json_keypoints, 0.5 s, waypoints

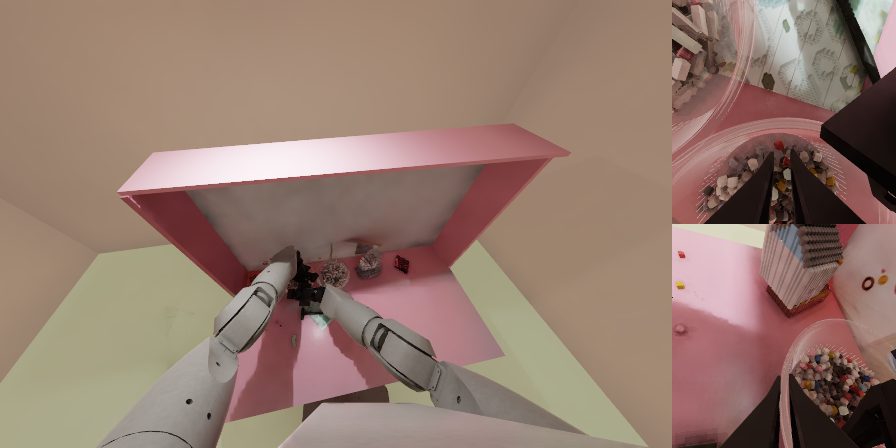R 512 273 64, 22 79 -57, 94 -2 33, 7. L 575 221 45, -26 -23 -94, -87 48 12, 15. Base. Camera 159 59 1003, 66 0 -75, 0 -100 0
{"right": {"points": [485.9, 177.8, 132.4, 499.4, 273.3, 59.7, 525.2, 272.6, 68.7]}, "left": {"points": [606.0, 248.5, 157.5, 560.1, 229.9, 46.8, 590.7, 212.9, 42.6]}, "base": [0.0, 0.0, 0.000]}

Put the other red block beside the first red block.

{"right": {"points": [485.7, 177.8, 132.5, 501.8, 273.1, 60.5, 522.5, 272.6, 67.8]}, "left": {"points": [606.7, 246.9, 157.7, 561.2, 228.0, 46.9, 591.4, 211.1, 42.8]}}
